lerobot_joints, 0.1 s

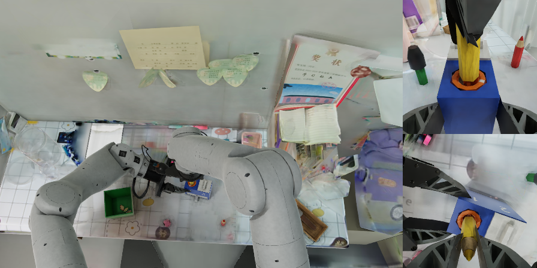R joints 30 -103 -63 -85 -163 30 -27, 396 23 126, -1 0 -100, 14 -99 0, 15. L joints 24 -59 27 -53 -67 -34 -58, 397 29 61, -18 -89 -42, -98 20 0, 44. Camera 66 -32 1227, 41 2 -91, 4 -100 -1
{"right_j1.pos": 29.9, "right_j2.pos": -103.4, "right_j3.pos": -62.9, "right_j4.pos": -85.0, "right_j5.pos": -162.9, "right_j6.pos": 30.1, "right_j7.pos": -26.8, "right_grip.pos": 19, "left_j1.pos": 24.3, "left_j2.pos": -58.9, "left_j3.pos": 26.7, "left_j4.pos": -52.8, "left_j5.pos": -67.0, "left_j6.pos": -34.3, "left_j7.pos": -58.4, "left_grip.pos": 54}

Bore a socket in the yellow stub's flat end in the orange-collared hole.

{"right_j1.pos": 29.1, "right_j2.pos": -103.5, "right_j3.pos": -63.1, "right_j4.pos": -84.6, "right_j5.pos": -163.3, "right_j6.pos": 29.9, "right_j7.pos": -26.6, "right_grip.pos": 0, "left_j1.pos": 24.3, "left_j2.pos": -58.9, "left_j3.pos": 26.7, "left_j4.pos": -52.8, "left_j5.pos": -67.0, "left_j6.pos": -34.3, "left_j7.pos": -58.4, "left_grip.pos": 36}
